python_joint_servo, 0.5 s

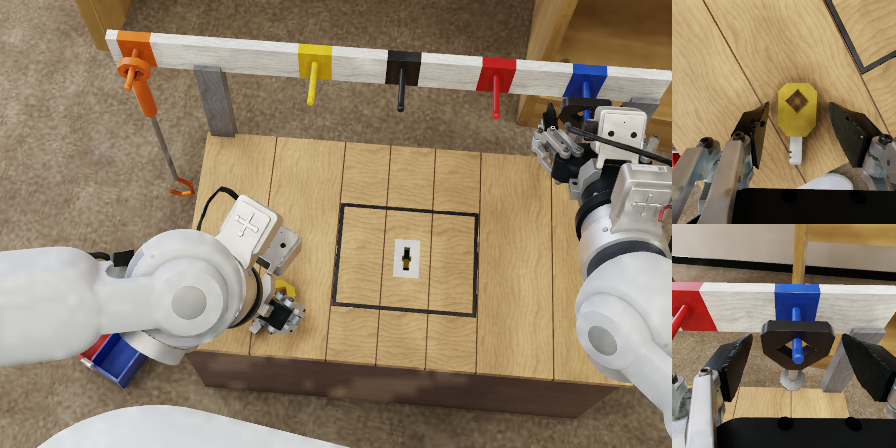R joints -21 39 -33 109 72 -13 44, 609 -159 391, 90 13 -43, 14 -99 0, 74. L joints 11 -35 51 -120 -110 35 -60, 376 129 244, 29 -12 -95, -39 -92 0, 53. Camera 90 -6 1184, 38 9 -92, 22 -97 0
right.servo_j([-0.360, 0.688, -0.577, 1.907, 1.249, -0.223, 0.770])
right.gripper.move(0.074)
left.servo_j([0.192, -0.603, 0.884, -2.098, -1.924, 0.613, -1.044])
left.gripper.move(0.053)

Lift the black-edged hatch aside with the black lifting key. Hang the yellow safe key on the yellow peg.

right.servo_j([-0.361, 0.689, -0.578, 1.906, 1.247, -0.221, 0.770])
right.gripper.move(0.033)
left.servo_j([0.189, -0.602, 0.886, -2.098, -1.924, 0.611, -1.044])
left.gripper.move(0.011)
